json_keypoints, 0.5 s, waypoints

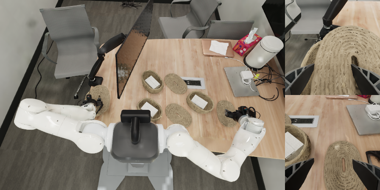R 275 -667 147, 71 0 -71, -1 -100 -1, 75. L 344 345 120, 72 14 -68, 18 -98 -2, 69. Camera -160 -29 1204, 46 0 -89, 3 -100 1
{"right": {"points": [190.3, -667.2, 231.8, 275.5, -620.1, 147.2, 274.5, -714.6, 146.4]}, "left": {"points": [258.1, 328.4, 201.8, 351.8, 301.4, 118.9, 336.1, 389.1, 120.4]}}

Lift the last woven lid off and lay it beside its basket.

{"right": {"points": [190.3, -667.3, 231.8, 275.4, -620.7, 147.2, 274.5, -714.2, 146.3]}, "left": {"points": [262.6, 215.7, 187.4, 355.0, 188.4, 106.5, 347.3, 263.5, 107.7]}}
